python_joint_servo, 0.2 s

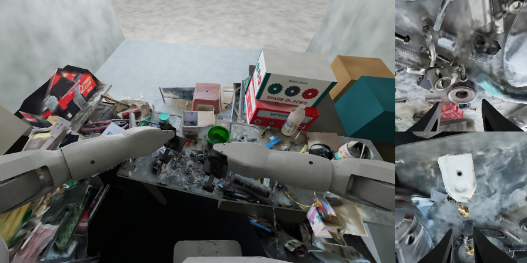R joints -49 -33 87 100 37 -2 78, 427 -14 33, -1 0 -100, 38 92 -1, 21. L joints 57 47 -91 -91 -81 -43 32, 579 165 34, 25 -11 -96, 43 90 0, 42. Torso joints -39. Base. Head 0 55. Camera 162 58 766, 57 0 -82, -1 -100 -1
right.servo_j([-0.850, -0.581, 1.513, 1.743, 0.652, -0.044, 1.354])
right.gripper.move(0.021)
left.servo_j([1.003, 0.812, -1.589, -1.584, -1.417, -0.757, 0.552])
left.gripper.move(0.042)
torso.move(-0.039)
base.move(0.000, 0.000, 0.000)
head.move(0.000, 0.967)

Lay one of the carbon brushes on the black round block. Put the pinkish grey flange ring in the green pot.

right.gripper.move(0.022)
left.servo_j([1.004, 0.812, -1.588, -1.584, -1.417, -0.756, 0.552])
